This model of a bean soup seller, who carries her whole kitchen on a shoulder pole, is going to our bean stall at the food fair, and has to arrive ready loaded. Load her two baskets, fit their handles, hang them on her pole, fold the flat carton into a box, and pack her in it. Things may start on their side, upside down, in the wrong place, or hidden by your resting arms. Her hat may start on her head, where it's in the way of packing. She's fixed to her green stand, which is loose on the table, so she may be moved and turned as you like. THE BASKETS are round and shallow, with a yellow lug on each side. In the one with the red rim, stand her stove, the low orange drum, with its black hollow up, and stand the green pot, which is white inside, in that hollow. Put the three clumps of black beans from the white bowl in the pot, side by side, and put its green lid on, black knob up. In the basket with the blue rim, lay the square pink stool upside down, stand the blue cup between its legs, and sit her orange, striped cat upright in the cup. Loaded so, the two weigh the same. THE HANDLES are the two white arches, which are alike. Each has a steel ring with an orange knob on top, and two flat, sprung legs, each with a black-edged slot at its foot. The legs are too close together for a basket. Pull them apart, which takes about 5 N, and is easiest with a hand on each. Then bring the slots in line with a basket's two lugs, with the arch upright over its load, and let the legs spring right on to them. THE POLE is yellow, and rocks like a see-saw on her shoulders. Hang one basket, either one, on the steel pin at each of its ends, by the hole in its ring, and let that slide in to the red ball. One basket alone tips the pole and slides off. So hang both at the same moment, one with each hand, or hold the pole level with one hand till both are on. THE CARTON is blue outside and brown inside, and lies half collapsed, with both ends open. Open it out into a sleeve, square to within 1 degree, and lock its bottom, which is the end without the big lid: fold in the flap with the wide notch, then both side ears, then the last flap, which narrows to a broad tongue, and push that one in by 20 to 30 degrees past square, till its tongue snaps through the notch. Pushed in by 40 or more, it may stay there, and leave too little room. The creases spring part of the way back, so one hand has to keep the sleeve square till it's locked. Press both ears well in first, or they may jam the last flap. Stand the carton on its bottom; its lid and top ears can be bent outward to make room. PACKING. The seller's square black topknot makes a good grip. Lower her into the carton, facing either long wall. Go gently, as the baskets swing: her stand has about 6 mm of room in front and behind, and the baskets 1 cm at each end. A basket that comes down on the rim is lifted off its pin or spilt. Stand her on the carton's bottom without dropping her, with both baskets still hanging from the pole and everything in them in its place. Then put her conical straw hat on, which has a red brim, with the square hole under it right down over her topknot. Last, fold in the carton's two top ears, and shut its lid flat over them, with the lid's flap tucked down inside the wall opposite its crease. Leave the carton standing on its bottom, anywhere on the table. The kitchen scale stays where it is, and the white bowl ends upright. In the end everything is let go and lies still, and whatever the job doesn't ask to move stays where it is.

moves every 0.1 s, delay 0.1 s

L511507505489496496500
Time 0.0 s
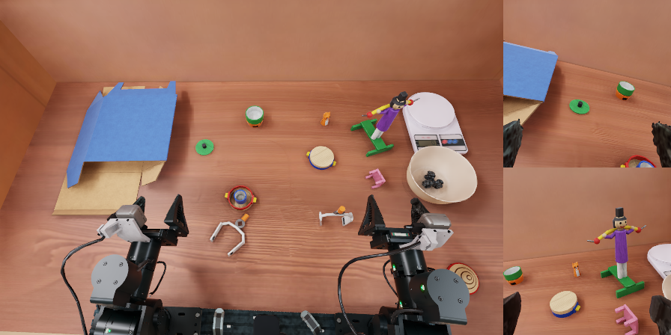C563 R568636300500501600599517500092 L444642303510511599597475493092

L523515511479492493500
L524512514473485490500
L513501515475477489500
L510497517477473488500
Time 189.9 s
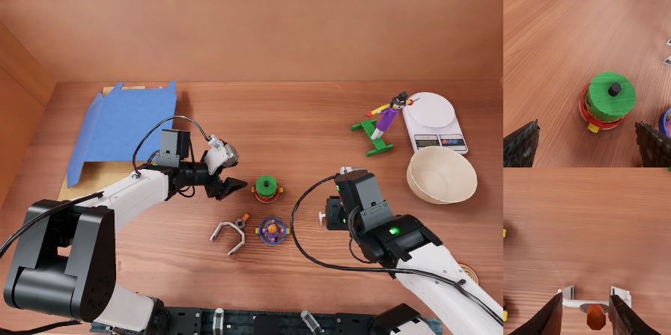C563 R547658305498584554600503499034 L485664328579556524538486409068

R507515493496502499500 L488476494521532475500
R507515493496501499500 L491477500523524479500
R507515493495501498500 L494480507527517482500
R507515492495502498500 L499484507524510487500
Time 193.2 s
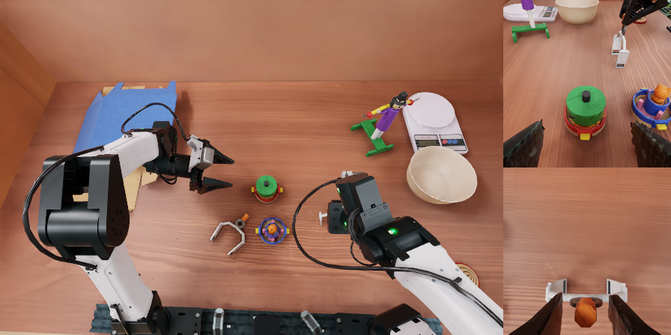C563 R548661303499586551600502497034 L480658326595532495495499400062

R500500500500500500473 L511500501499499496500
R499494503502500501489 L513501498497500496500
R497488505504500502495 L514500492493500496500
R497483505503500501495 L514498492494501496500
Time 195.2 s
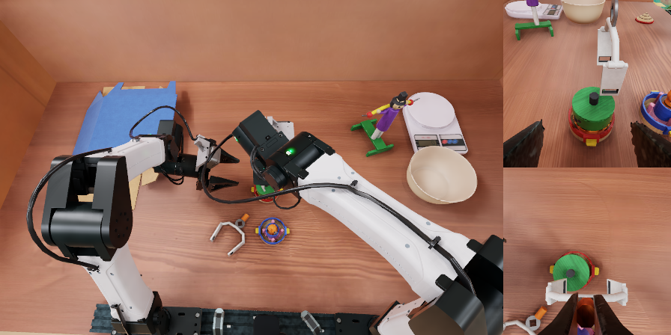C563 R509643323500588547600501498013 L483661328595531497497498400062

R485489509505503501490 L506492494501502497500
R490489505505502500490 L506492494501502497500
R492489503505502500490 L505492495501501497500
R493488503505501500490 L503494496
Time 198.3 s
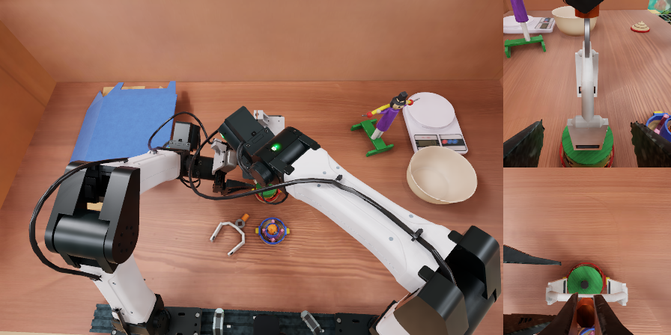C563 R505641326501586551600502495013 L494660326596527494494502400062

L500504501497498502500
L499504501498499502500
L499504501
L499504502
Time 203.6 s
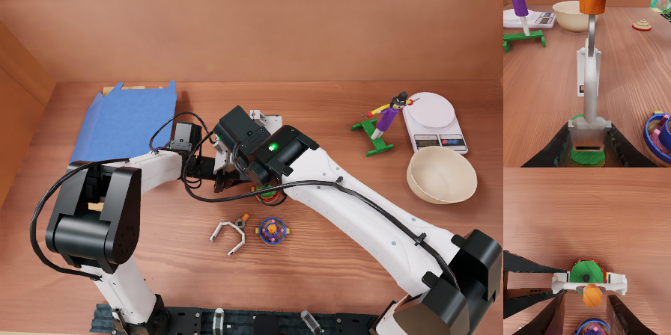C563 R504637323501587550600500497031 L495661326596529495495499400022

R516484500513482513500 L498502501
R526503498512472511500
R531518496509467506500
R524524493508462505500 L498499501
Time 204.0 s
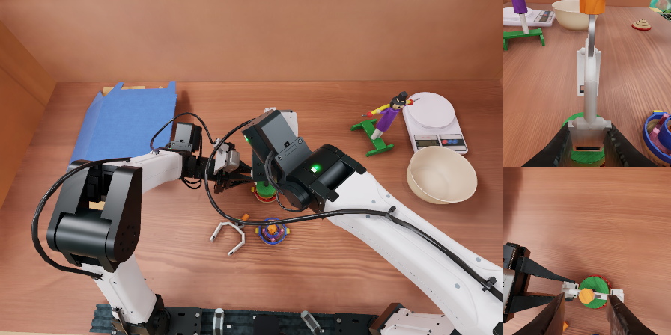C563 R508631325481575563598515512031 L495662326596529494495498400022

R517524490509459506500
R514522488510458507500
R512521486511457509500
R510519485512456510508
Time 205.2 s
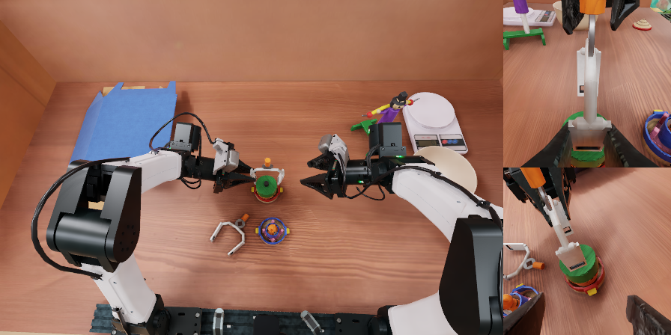C563 R528655324413546517532526591060 L494662326596529495495498400022

R493495505533474520500
R489493506529484516500
R490490504521492512500
R487489502512496509500
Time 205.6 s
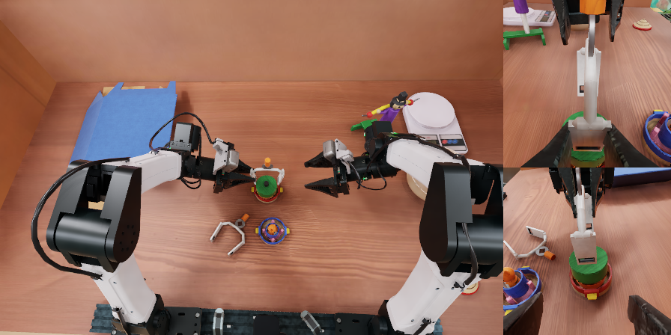C563 R528658325406534502506510599061 L494662326596529495495498400022

R481492500506498508500
R482493496501499508500
R486494490495500507500
R492492489494501507500
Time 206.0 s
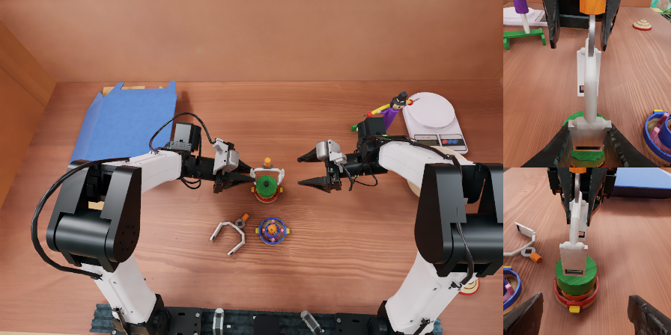C563 R524659328406533503502498600061 L494662326596529495495498400022

R495489491496500507500
R497488490496500506500
R497487491498499506500
R497487492499499506500
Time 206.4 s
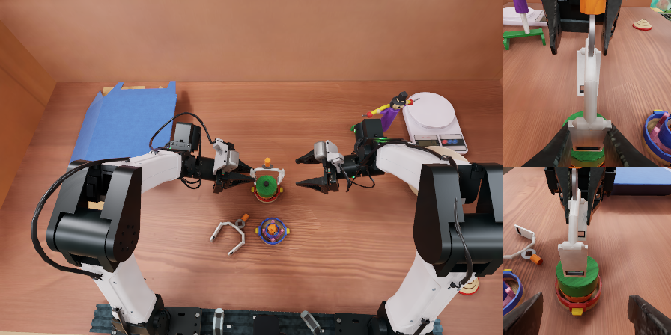C563 R523660328405532503503501600061 L494662326596529495495498400022

R497487492500499506500
R497486493500499507500
R497487493500499507500
R497486493500499507500
R497487493500499506500
R497487493500499506500
R497487493500499506500
R497487493500499506500
R497487493500499506500
R497487493500499506500
R497487493500499506500
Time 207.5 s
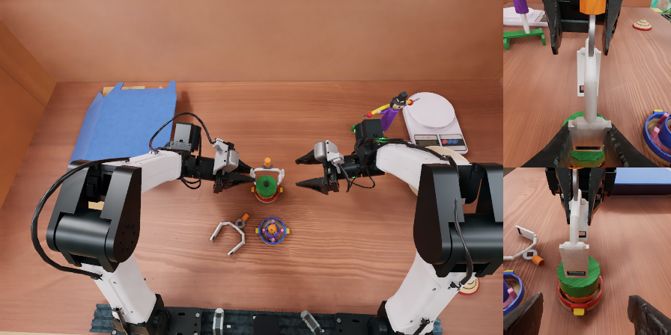C563 R523660327405532503503502600061 L494662326596529495495498400022

R497488493501499506500
R498490494501500504500
R499494496
R499497498
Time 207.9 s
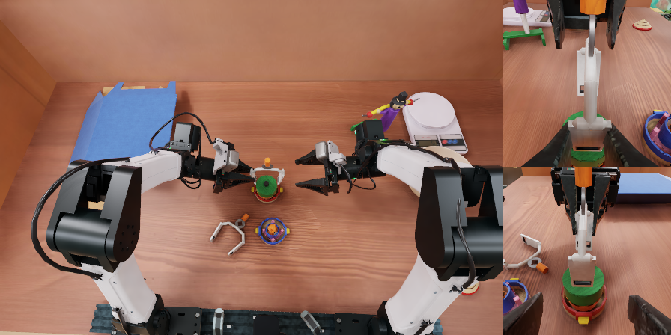C563 R522657326404528502503502600061 L494662326596529495495498400022

R499498499
hold
hold
hold
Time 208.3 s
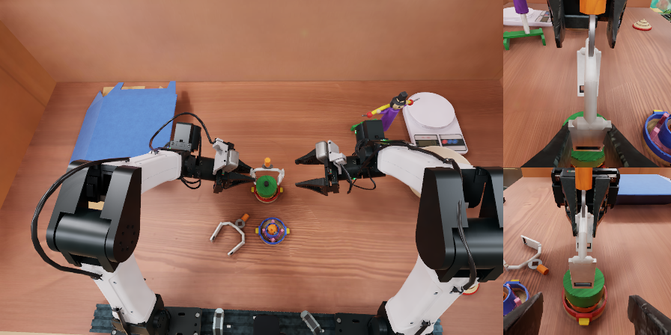C563 R522657326404528502503502600061 L494662326596529495495498400022

hold
hold
hold
hold
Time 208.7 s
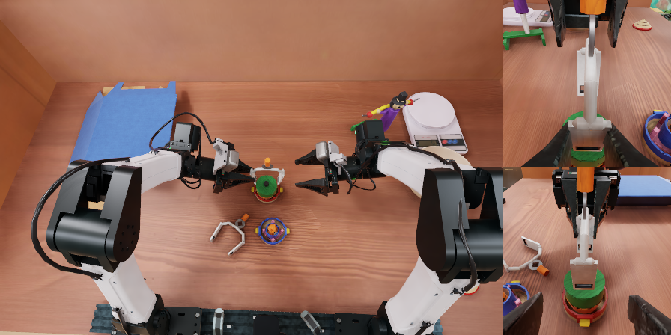C563 R522657326404527503503502600061 L494662326596529495495498400022

hold
R489505499499500501500
R479509497
R478509494494500501500
R484507494489501500500
R490505499491503499500
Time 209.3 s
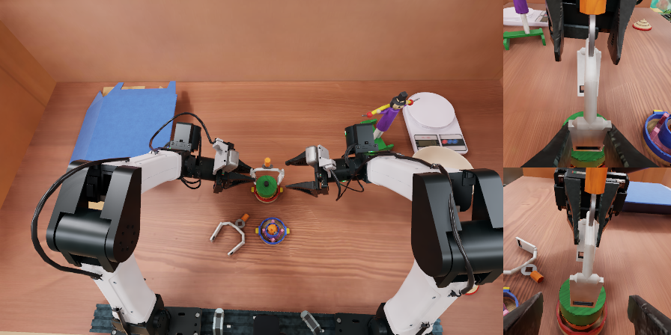C563 R516659325403525502501496600061 L494662326596529495495498400022

R492505500494502499500
R494505500494502498500
R496505501495502498500
R498505502497502498500
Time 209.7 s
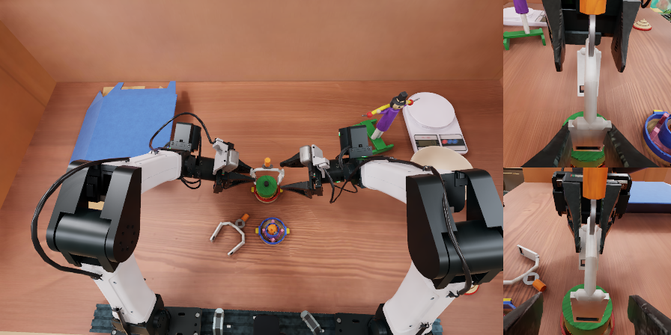C563 R513659325403524501501501600061 L494662326596529495495498400022

R500506501497502497500
R501506502498502497500
R501506502499502497500
R501506502499502497500
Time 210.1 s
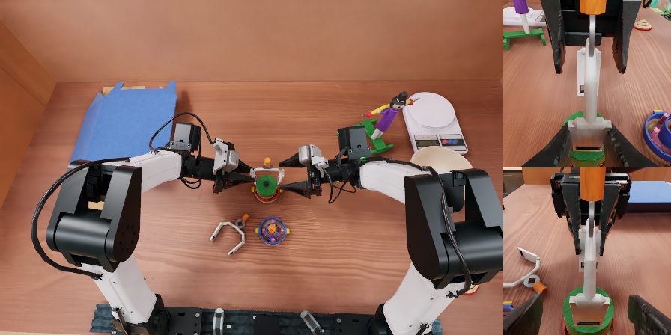C563 R512659325403524501502503600061 L494662326596529495495498400022

R501505502500502497500
R501505503500502497500
R501505503500502497500
R502505503500501497500
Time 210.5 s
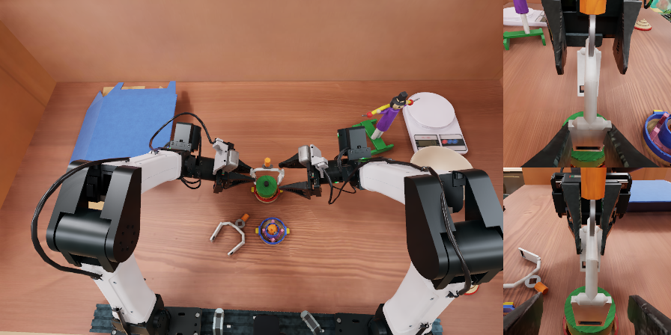C563 R512659325403524501502504600061 L494662326596529495495498400022

R502505503500501497500
R501504504501501497500
R501504505502501498500
R501504505502502498500
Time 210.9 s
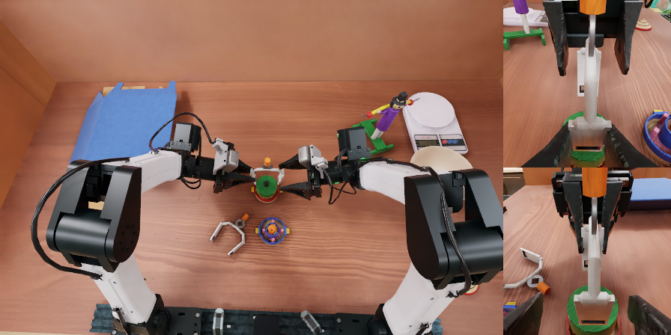C563 R512659324403524501502505600061 L494662326596529495495498400022

R501504505502502498500
R502505503500501497500
R502505502500501497500
R501504504501501497500
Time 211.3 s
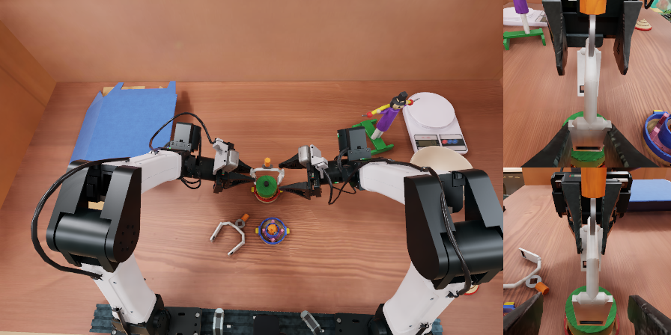C563 R512659324403524501502505600061 L494662326596529495495498400022

R501503506502501498500
R501503506503501498500
R501503506503501498500
R501503506503501498500
R501503505502501498500
R501503505502501497500
R501503505502501498500
R501503505502501498500
R501503505502501498500
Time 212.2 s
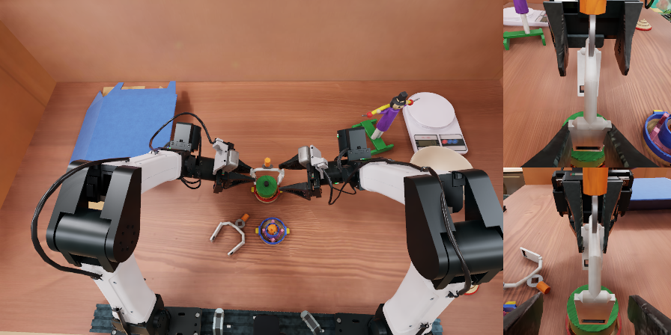C563 R512659324403524501502505600061 L494662326596529495495498400022

R501503505502501498500
R501503505502501498500
R501503505502501498500
R501503505502501498500
R501502505
R501502504
R501501504
R501501505501501499500
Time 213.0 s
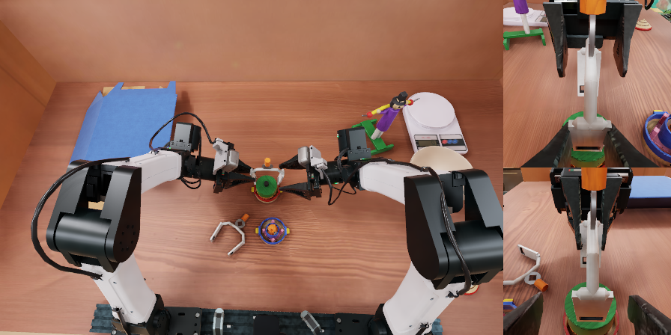C563 R512660324403526502503504600061 L494662326596529495495498400022

R501502507501502498500
R501502507
R501501506
R500499503499500500500
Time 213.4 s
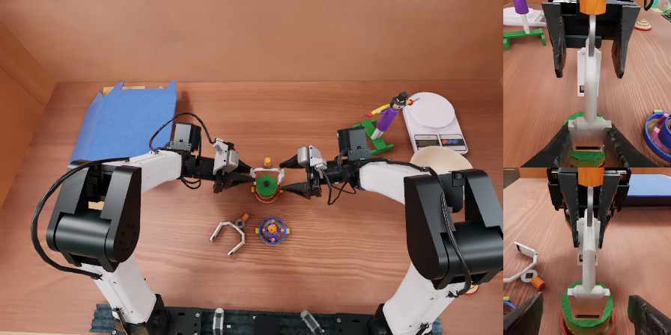C563 R512660325404527503503502600061 L494662326596529495495498400022

R500498501
hold
hold
hold
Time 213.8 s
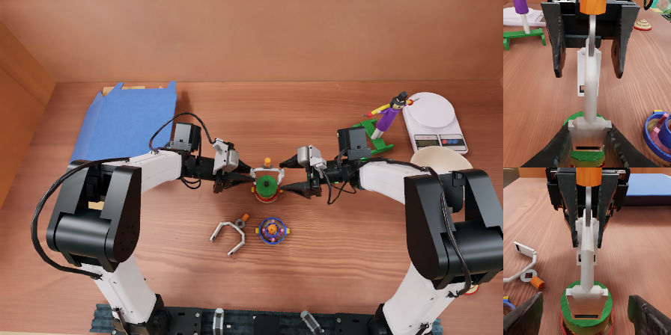C563 R512660325404527503503502600061 L494662326596529495495498400022

hold
hold
hold
hold
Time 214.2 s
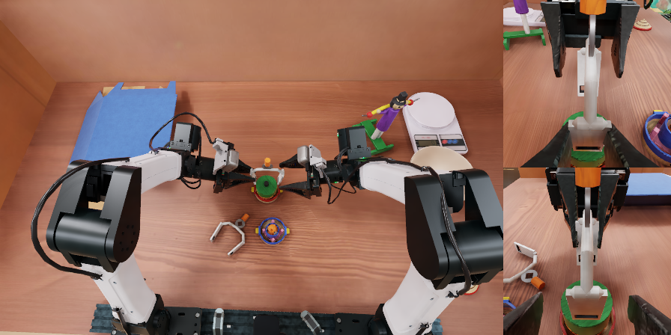C563 R512660325404527503503503600061 L494662326596529495495498400022

hold
hold
R501500500499500501460
R502500501499501501460
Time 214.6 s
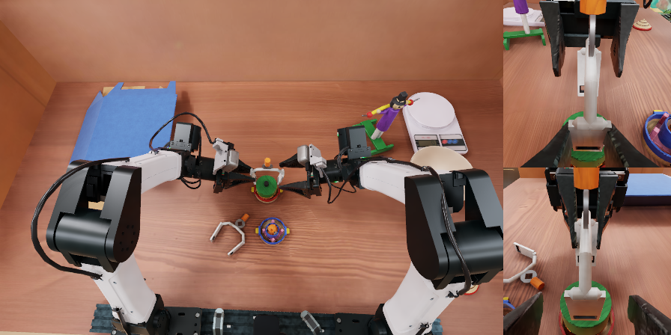C563 R512660325404527503503503600051 L494662326596529495495498400022

R503501501499501494471 L499501500500499507490
R504502501500500486488 L498502500500499513490
R506503504503500480489 L497503503503499519490
R507502508508500477490 L496504507507500523490
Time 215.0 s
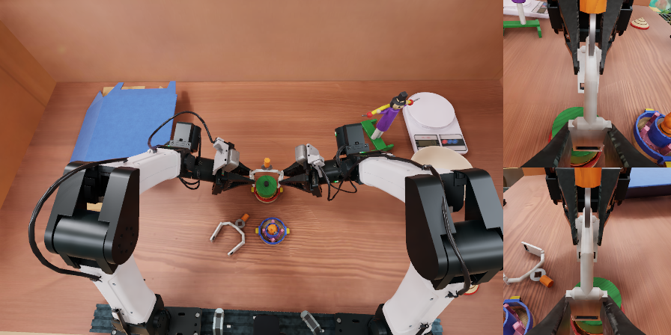C563 R512660324406533499502510599022 L493662324594534494496491400022

R509504508509501475490 L495506507508500526490
R509506507508501473490 L495508507507501527490
R509507506507501472490 L495510506506500527490
R509507507506501472490 L494510506506500527490
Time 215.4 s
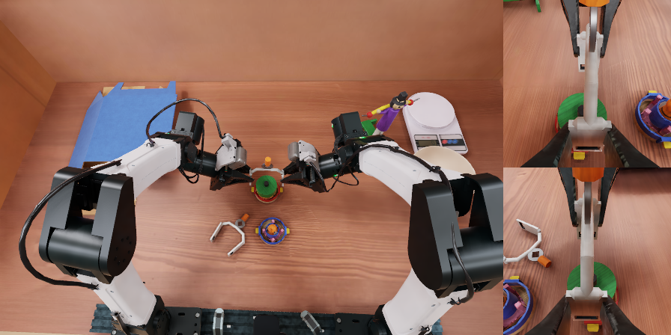C563 R513660325413550499503507600022 L492661325586550494497494400022

R508516506506501479490 L495518505505500521490
R507523506505502486490 L497524505504500514490
R506521503503502491490 L498522503503500509490
R506525498500502494490 L499526499500500506490
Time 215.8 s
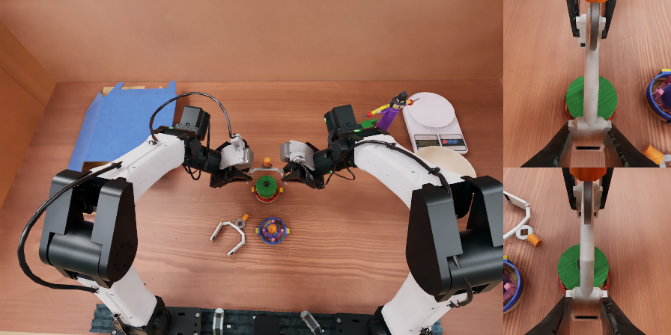C563 R514662327425566501503501600022 L491663327576566498497500400022

R506529495497502494490 L499531495497500506490
R505531492495502495490 L499534493495500505490
R505532492495502495490 L499535492494500505490
R505529491494501495490 L499530491494499505490
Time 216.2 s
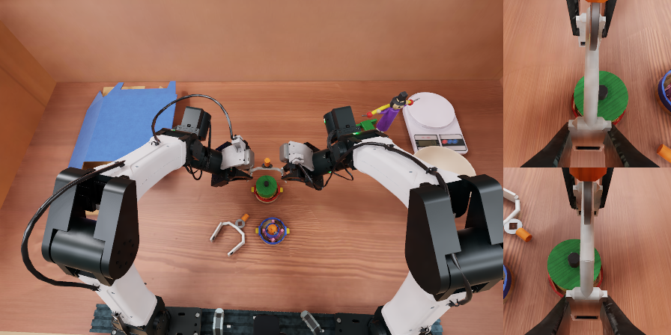C563 R514664328426567504503498600022 L491665329575566500497503400022

R505527491495501495490 L499529491494499505490
R505528492495501495490 L499528492495499505490
R505529492495501495490 L499530492495500505490
R505530491494501495490 L498531491494500505490
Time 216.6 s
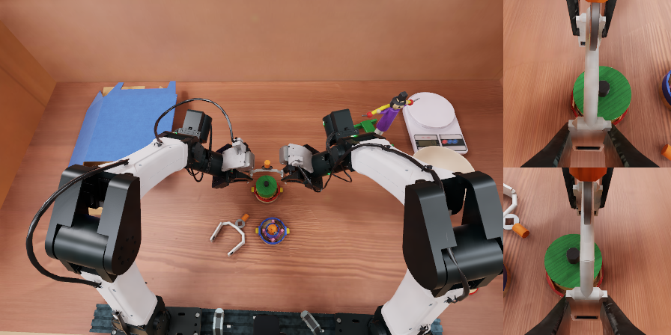C563 R514667328426567504503498600022 L491668329575566500497503400022

R505528490495502496490 L499529491494500505490
R504525490495502496490 L499526491495500505490
R505522490495501496490 L498524491495499505490
R504520491495501495490 L498523491495499505490
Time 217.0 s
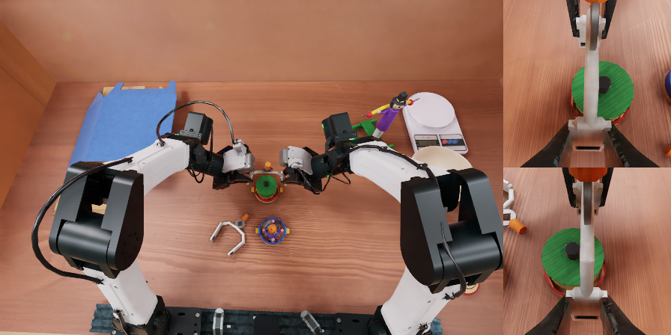C563 R514669328426567504504498600022 L491670329575566499497503400022

R504520491495501495490 L498522491495499505490
R505520491495501495490 L498522491495499505490
R504520491495501495490 L498521491495499505490
R504520491495501496490 L498521491495499505490
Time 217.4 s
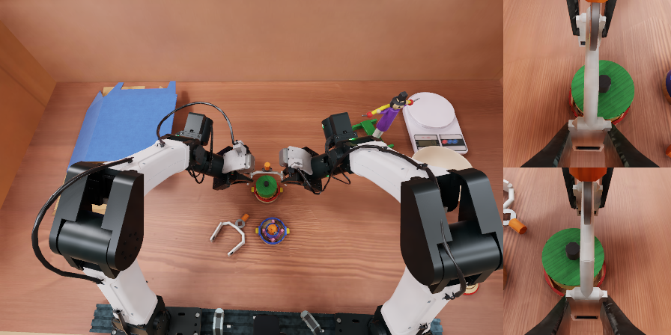C563 R514669328426567504503498600022 L491670329575566500497503400022

R505520491495501495490 L499521491495499505490
R505520491495501495490 L498521491494499505490
R504520491495501496490 L498520491494499505490
R504520491495501496490 L498520491495499505490
R504520491495501495490 L498520491495499505490
R504520491495501495490 L498520491494499505490
R504520491495501496490 L499520491494499505490
R505520491495501496490 L499520491495499505490
R504520491495501495490 L498520491495499505490
R504520491495501495490 L498521491494499505490
R504520491495501496490 L499520491494499505490
R504520491495501496490 L499520491495499505490
R505520491495501495490 L498520491495499505490
R505520491495501495490 L498520491494499505490
R505520491495501495490 L498520491494499505490
R504520491495501496490 L498520491495499505490
R504520491495501496490 L499520491495499505490
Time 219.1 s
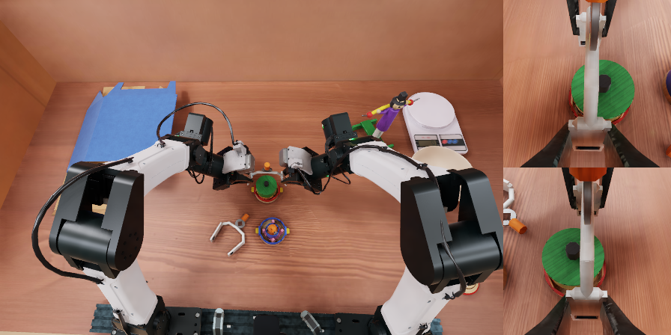C563 R514669328426567504503498600022 L491670329575566500497503400022

R504518491495501496490 L498520491495499505490
R504516493496501496490 L498519493495500505490
R504515493496501496490 L498519493495500505490
R504515493496501496490 L498519493496500505490
R503518490496501496490 L498521491496500504490
R503520487496501496490 L498524488495500503490
R503520486496501496490 L498524487495500503490
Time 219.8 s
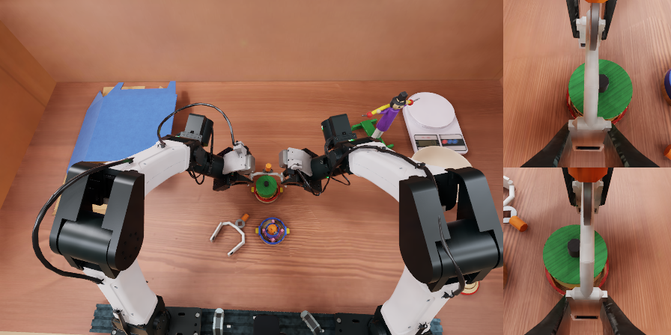C563 R514670328426567503503499600022 L491671328575566499497502400022

R503520490496501497490 L499524490496500502490
R503520494497500498490 L500524494496500501490
R502519494497500499490 L500523494496500501490
R501520494496500499490 L500523493495500501490
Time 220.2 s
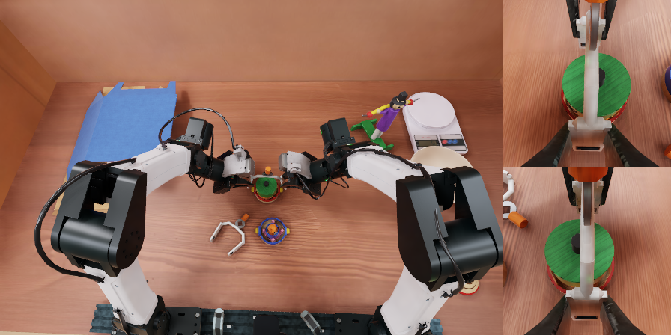C563 R514673327426568503503499600022 L491674327575566499497502400022

R501518494496500499490 L501522494496500501490
R501516494496500499490 L501521494496500501490
R501513494497500499490 L501518493496500501490
R501511494497500500490 L501515493496500501490
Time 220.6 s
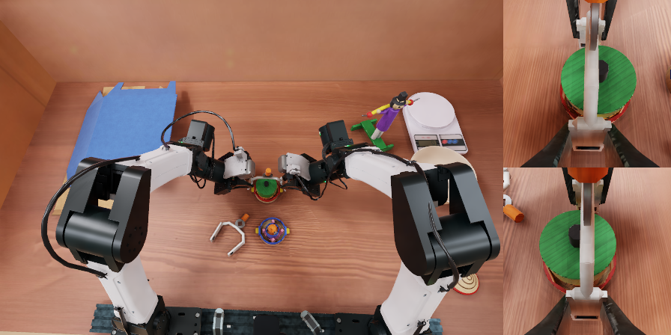C563 R514676327427568503503499600022 L491676327575566499497502400022

R501510494497500500490 L501515493496500501490
R500510493497500500490 L501515493496500501490
R501510493497500500490 L501515493496500501490
R501510493497500500490 L500515493496500501490
R501510493496500500490 L500515493496500501490
R500510493496500500490 L500512493496500501490
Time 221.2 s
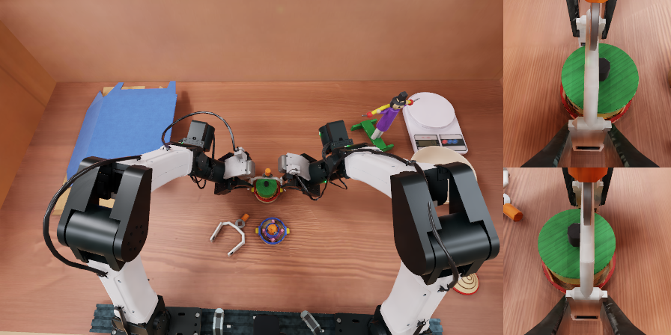C563 R514676327427568503503499600022 L491677328575566499497502400022

R500509493497500500490 L500511493496500501490
R500509493497500500490 L500511493496500501490
R500509493497500500490 L500511493496500501490
R500509493497500500490 L500511493496500501490
R500509493497500500490 L500511493496500501490
R500509493497500500490 L500509493496500501490
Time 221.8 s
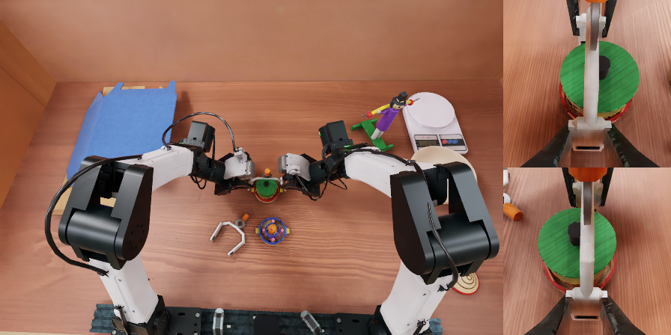C563 R514676327427568503503500600022 L491678327575566498497501400022

R500507495 L500507495
R500504497 L500504497
R500502498 L500503498
R500502498 L500503498
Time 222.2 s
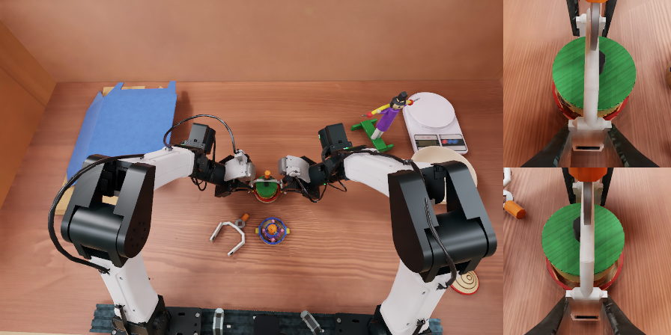C563 R514678326427568502504502600022 L491679327575566497496499400022

R500502498 L500503498
R500502498 L500503498
R500502498 L500503498
R500502498 L500502498
L500502499
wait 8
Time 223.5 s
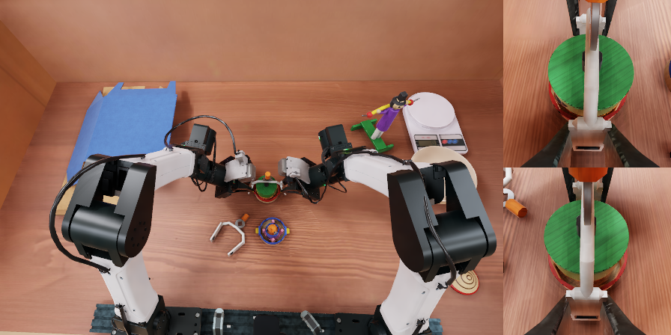C563 R515679325427568501504502600022 L491680326575566496496499400022

hold
hold
R500499501500500500529 L500500500500500500528
R500499501500500500529 L500499501500500500528
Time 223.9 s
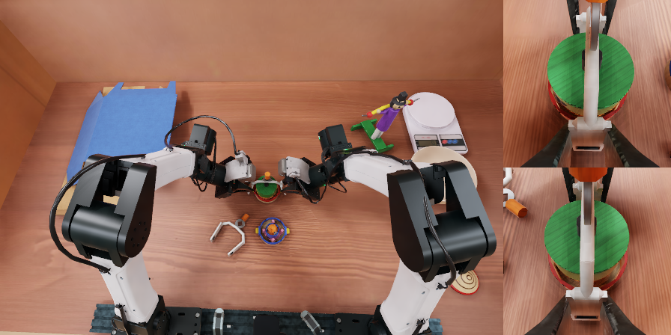C563 R514679325427568501503502600027 L491680326574567496497498400027

R501499502500501500517 L499499501501500500518
R502499502
R502499502
R502499502 L500498500502502499500
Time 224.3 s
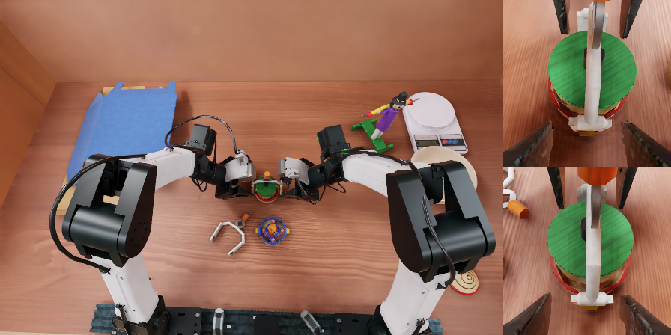C563 R514679325427568500503502600049 L491680326574567496498497400049

R502498503 L500498500502502499500
R502498503 L500498500503502499500
R502498503 L501498501503502499500
R502499503 L500498500502502499500
R502498503 L500498500502502499500
R502498503 L500498500503502499500
R502498503 L501498501503502499500
R502498503 L500498500502502499500
R502498503 L500498500502502499500
R502499503 L501498500503502499500
R502498503 L501498501503502499500
R501499503 L500498500502502499500
R501498502 L500498500502502499500
R501499502 L501498500503502499500
R501498502 L501498501503502499500
R501498502 L500498500502502499500
R501499503 L500498500502502499500
R501499502 L500498500502502499500
R501498502 L500498501503502499500
R501499502 L501498501503502499500
R501498503
R501498502
R501498502
R501498503
R501498503
R501492508502501500500 L500492505503501499500
R502486513504502501500 L500487510505500498500
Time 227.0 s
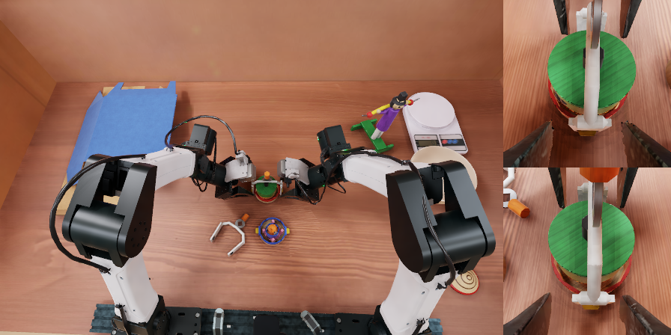C563 R514679325427568500503503600049 L491680326574567496498498400049

R505481512504501501500 L496482510505500498500
R508476512504501501500 L492477509504499498500
R515466513506501501500 L485466510505499498500
R521456514508501502500 L479456512506499498500
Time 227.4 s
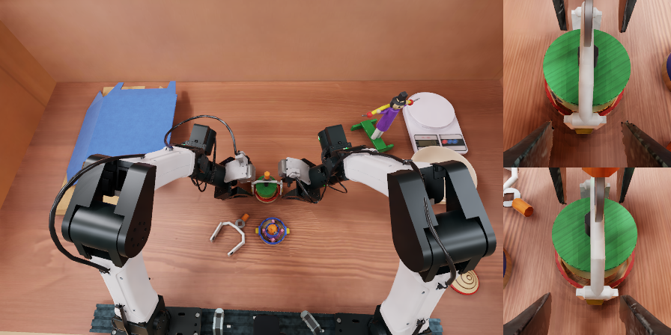C563 R515678324428569498504506600049 L490680325573568495496496400049

R519444501506508510500 L486460506505491503500
R514439487503514518500 L496469498504483508500
R510440468495519525500 L500482486496474513500
R508444460488521529500 L501493479489469516500
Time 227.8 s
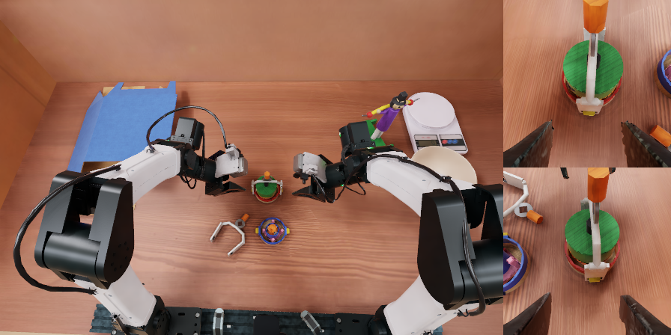C563 R522666321423564508513503599049 L486670325571570504505501400049

R507447459485522531509 L497499479486465518500
R507448460483522532509 L494500481487463519500
R506454463482518528508 L493499484489462519492
R505461466482514524500 L491499485489461519492
